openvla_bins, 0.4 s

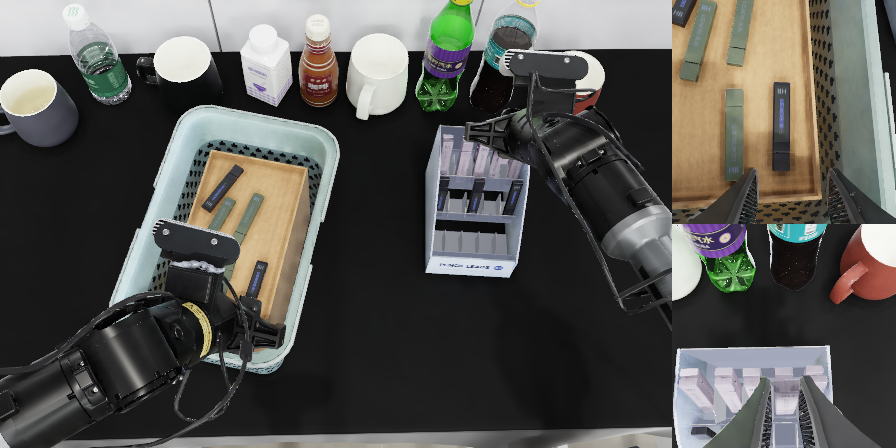R 217 -114 776, 3 -24 97, 100 7 -2, 13. L -104 86 674, 20 -4 98, 96 18 -19, 36. Camera 856, 1 -41 -91

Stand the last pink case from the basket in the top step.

127 128 128 128 128 128 20 128 128 128 128 128 128 94
